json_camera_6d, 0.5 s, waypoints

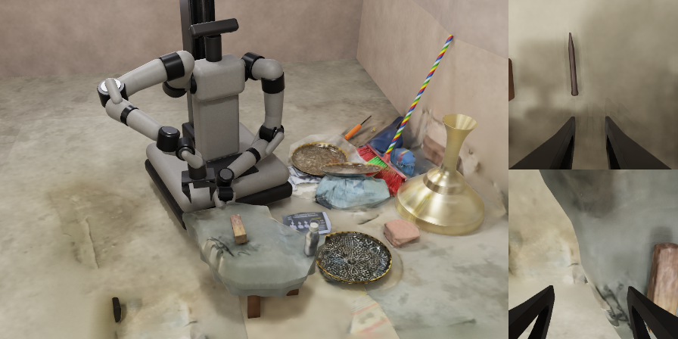R -172 92 1664, 4 84 55, 99 -11 10, 61. L -126 276 1978, -12 92 38, -24 -40 89, 25. Camera 1373, 0 -83 -56
{"right": {"position": [-0.172, 0.092, 1.664], "rotation": [-0.144, -0.535, 0.832, 0.989, -0.110, 0.101], "gripper": 0.061}, "left": {"position": [-0.126, 0.276, 1.978], "rotation": [-0.963, -0.019, -0.267, -0.238, -0.399, 0.886], "gripper": 0.025}}

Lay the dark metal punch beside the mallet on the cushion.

{"right": {"position": [-0.172, 0.092, 1.664], "rotation": [-0.144, -0.535, 0.832, 0.989, -0.110, 0.100], "gripper": 0.062}, "left": {"position": [-0.139, 0.278, 1.969], "rotation": [-0.967, -0.012, -0.253, -0.228, -0.394, 0.890], "gripper": 0.026}}
